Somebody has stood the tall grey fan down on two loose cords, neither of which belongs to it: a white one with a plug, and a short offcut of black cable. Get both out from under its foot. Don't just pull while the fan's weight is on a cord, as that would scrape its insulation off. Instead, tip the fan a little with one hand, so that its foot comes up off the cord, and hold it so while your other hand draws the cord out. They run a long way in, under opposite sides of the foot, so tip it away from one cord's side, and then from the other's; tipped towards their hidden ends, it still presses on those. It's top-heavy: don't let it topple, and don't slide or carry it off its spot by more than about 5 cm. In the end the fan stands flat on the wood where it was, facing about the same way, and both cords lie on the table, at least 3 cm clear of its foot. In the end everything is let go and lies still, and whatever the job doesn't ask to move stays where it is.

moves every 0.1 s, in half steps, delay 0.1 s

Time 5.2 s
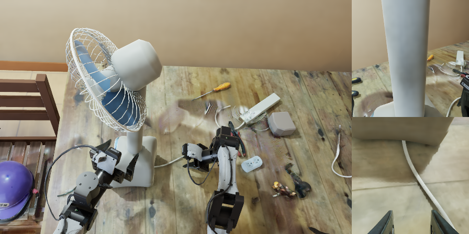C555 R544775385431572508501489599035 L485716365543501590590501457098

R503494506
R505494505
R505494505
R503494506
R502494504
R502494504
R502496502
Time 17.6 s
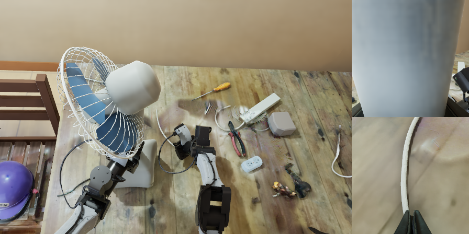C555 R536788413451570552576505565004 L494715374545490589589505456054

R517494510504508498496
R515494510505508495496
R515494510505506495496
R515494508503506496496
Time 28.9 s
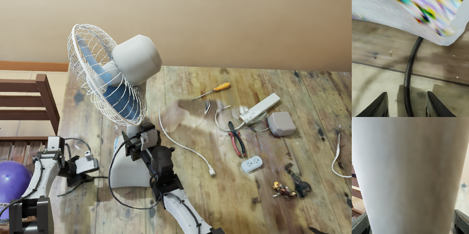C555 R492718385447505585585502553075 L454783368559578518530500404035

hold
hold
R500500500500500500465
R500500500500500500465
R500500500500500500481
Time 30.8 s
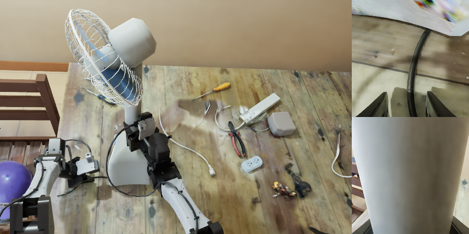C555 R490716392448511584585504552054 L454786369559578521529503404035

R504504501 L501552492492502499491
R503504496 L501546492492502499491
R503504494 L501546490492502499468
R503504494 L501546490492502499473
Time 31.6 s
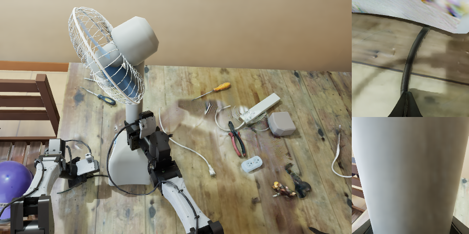C555 R491717393448512585585506552054 L454787370560577521529503404000

R501504492 L500544488490502501500
R501504492 L500544488490502501500
R501504494 L500544488490500501500
R501504496 L500544488490500501500
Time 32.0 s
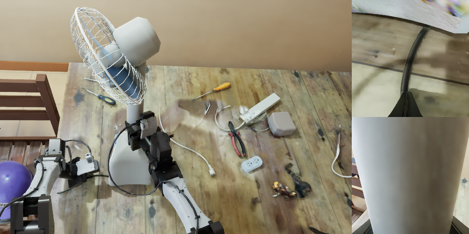C555 R491717393448512584585506552054 L454787370560577521529503404000

R500502496 L500544488490500501500
R498502496 L500544488490500501500
L500544488490500501500
L500544488490500501500
L501520492490500501500
L500496496490500501500
L500488500490500501532
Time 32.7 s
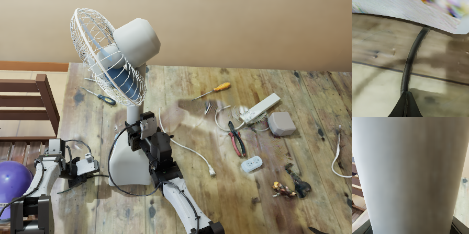C555 R491717393447512584585506552054 L454787370560577521529503404000

L498480502492500501532
L500484500494500501522
L500492498
L500498496
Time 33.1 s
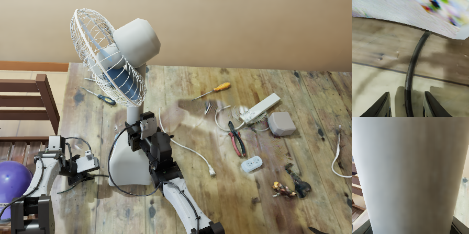C555 R491717392447512584585506553054 L454785370560578519529501404031

hold
hold
hold
hold
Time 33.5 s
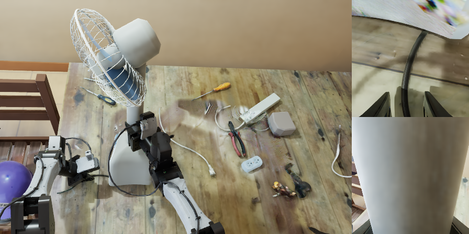C555 R491717392447512584585506553054 L454785370560578518529499404031

hold
hold
hold
hold
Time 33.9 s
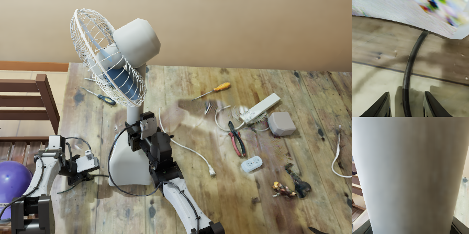C555 R491717392447512584585506553054 L454785370560578517529499404031

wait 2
L500514500
L502526500
L502526498
L501534496500500500494
L501536494500500500494
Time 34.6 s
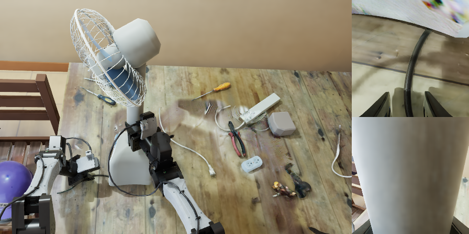C555 R491717392447512584585506553054 L454786370560578518529500404031

L499536494
L499532494
L499532494
L499538490
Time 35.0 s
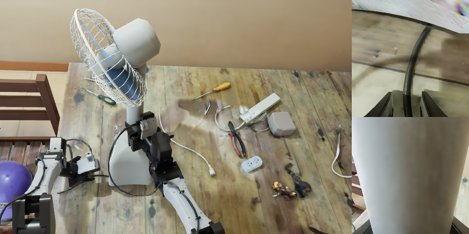C555 R491717392447512584585506553054 L454788370560578519529500404026

L499544488
L498548486
L496548484494500503500
L494548483492500503500
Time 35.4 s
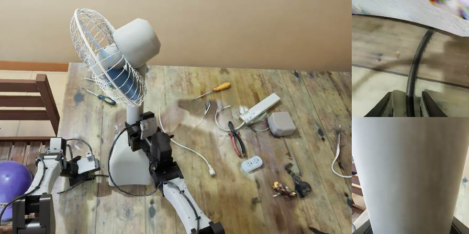C555 R491717392447512584585506553054 L455788371561576520529502404026

L494548483491500505500
L494548481491500505500
L494548481491500505500
L494548481491500505500
L494548481491500505500
L494548481491500505500
L494548481491500505495
L494548481491500505495
L492548483491500505494
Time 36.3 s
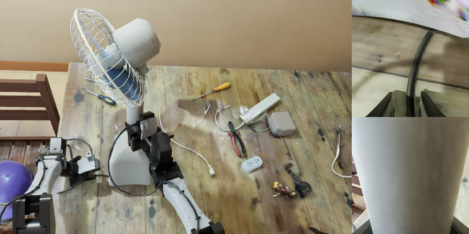C555 R491717392447512584585506553054 L455788371562576520529502404023

L492548483491500505494
L492548483491500507494
L492548485493500507494
L490548485493500507494
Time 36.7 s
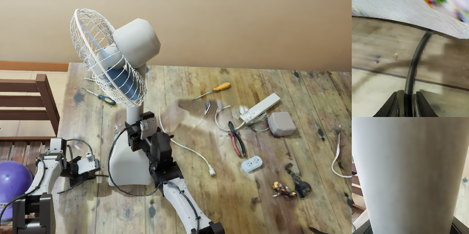C555 R491717392447512584585506553054 L456788371562576520529501404016

L492546485493500507495
L490546487493500507495
L490546485493498509495
L488546485493498509500
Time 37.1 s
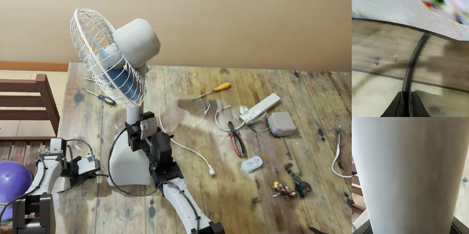C555 R491717392447512584585506553054 L456788371563575520528501404007

L488546483491498509500
L488546483491498509500
L488546483489498511500
L488546483489498511507
L488546483489498511500
L488546483489498511500
L488546483489498511500
L488546483489498511500
L488546483489498511500
L488546483489498511500
L488546483489498511500
L495518489489498511500
L501492494489498511500
L503488475491498511500
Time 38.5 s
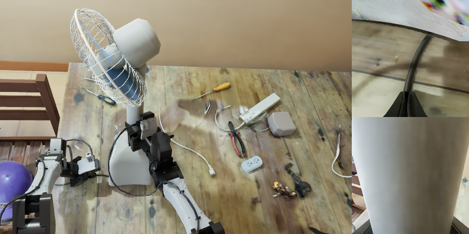C555 R491717392447512584585506553054 L456788371563575520528502404005

L503484457493498507500
L505484427494498503500
L510482402492500501500
L510484416490500501500
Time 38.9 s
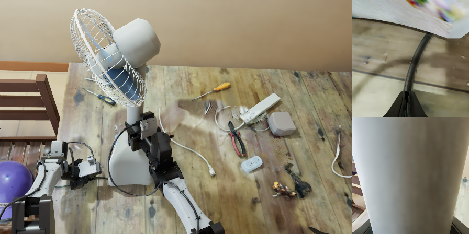C555 R491717392447512584585506553054 L456788366561577520528503404005

L510484420492502501500
L510482418
L511482414494502499500
L511484414494504497500
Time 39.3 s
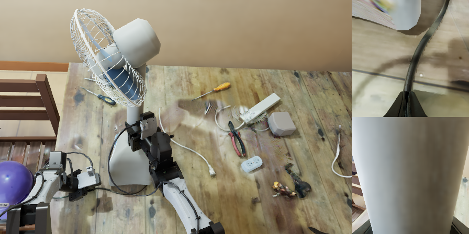C555 R491717392447512584585506553054 L457788355560578519528502404005

L511484428
L511484430
L510484434494502497500
L508484449494502497500
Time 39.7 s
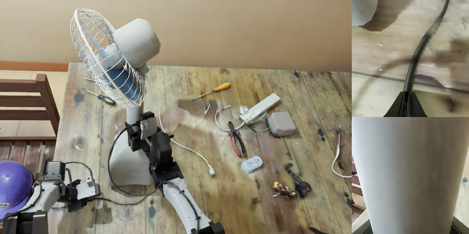C555 R491717392447513584585506553054 L459788346560577519526503404005

L506484455494502497500
L507486457494502497500
L506486455494500497500
L506488455494500497500
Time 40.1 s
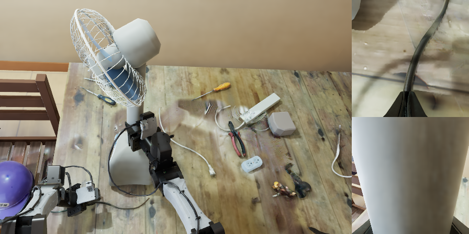C555 R491717392447513584585506553054 L459788343561577518526503403005

L506488455494500499500
L506488455492500499500
L505488459492500499500
L504488465492500499500
